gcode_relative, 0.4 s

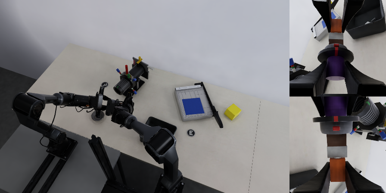R 274 20 176, 61 12 -78, 77 10 62, 22. L 266 114 169, 47 -75 -45, -77 -11 -62, 28. Camera -275 -278 1154, 54 21 -82, 36 -93 0

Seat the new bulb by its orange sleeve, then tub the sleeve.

T1 G91 G1 X0.6 Y-21.5 Z1.4 A0.2 B0.1 C0.3 S0.0
T2 G91 G1 X-0.2 Y-0.7 Z0.1 A0.1 B0.0 C-0.1 S0.0
